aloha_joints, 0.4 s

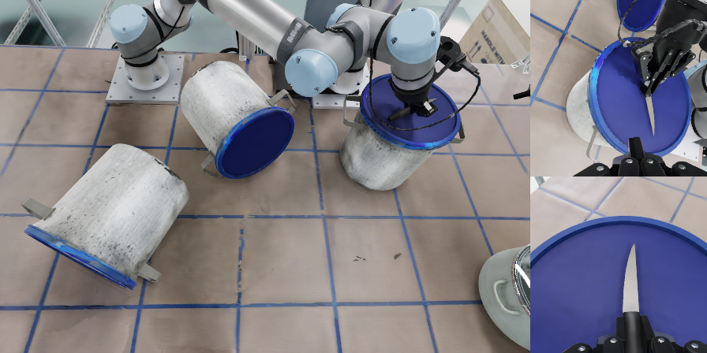R joints 138 -48 53 -105 -57 -69, 361 418 267, -29 49 -82, 87 50 0, 17. L joints -46 -109 -58 -138 81 113, 450 554 401, -31 -50 -80, -83 -26 49, 1. Camera 867 4 795, -49 6 -87, 2 100 6
[-0.808, -1.910, -1.004, -2.411, 1.419, 1.967, 0.01, 2.403, -0.838, 0.919, -1.840, -0.997, -1.204, 0.19]

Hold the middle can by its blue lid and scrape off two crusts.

[-0.808, -1.910, -1.004, -2.411, 1.419, 1.967, 0.00, 2.415, -0.971, 1.014, -1.842, -1.123, -1.201, 0.00]
